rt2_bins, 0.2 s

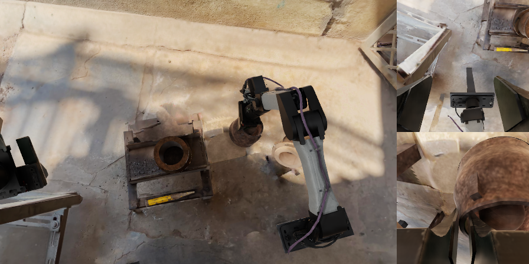R 417 -234 132, 11 34 -93, -17 -92 -36, 12. L 281 353 671, 48 0 -88, 0 -100 0, 86. Camera 100 16 1328, 27 -7 -96, -24 -97 0

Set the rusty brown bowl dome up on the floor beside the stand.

0 128 128 128 128 128 128 255 129 128 128 128 128 128 1
